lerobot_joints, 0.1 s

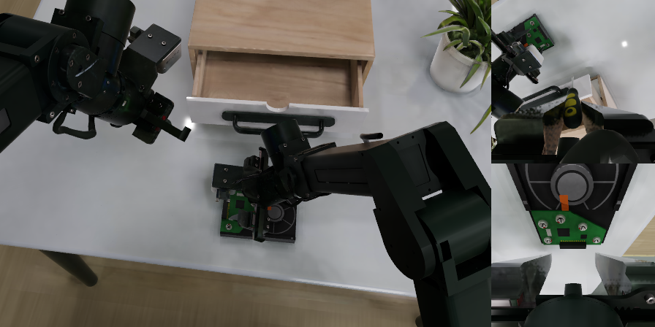R joints 28 140 80 -10 -27 -58, 370 45 61, 0 58 -82, -100 1 0, 57. L joints -11 94 77 -46 7 14, 385 160 318, 36 -19 -92, 47 88 0, 19. Camera 81 12 817, 44 3 -90, 9 -100 1
{"right_j1.pos": 27.7, "right_j2.pos": 140.4, "right_j3.pos": 80.4, "right_j4.pos": -9.9, "right_j5.pos": -27.5, "right_j6.pos": -57.8, "right_grip.pos": 68, "left_j1.pos": -11.3, "left_j2.pos": 94.5, "left_j3.pos": 76.5, "left_j4.pos": -46.5, "left_j5.pos": 6.6, "left_j6.pos": 14.5, "left_grip.pos": 23}

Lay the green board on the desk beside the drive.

{"right_j1.pos": 29.0, "right_j2.pos": 142.8, "right_j3.pos": 82.3, "right_j4.pos": -8.8, "right_j5.pos": -26.7, "right_j6.pos": -56.1, "right_grip.pos": 69, "left_j1.pos": -11.3, "left_j2.pos": 94.5, "left_j3.pos": 76.5, "left_j4.pos": -46.5, "left_j5.pos": 6.6, "left_j6.pos": 14.5, "left_grip.pos": 0}
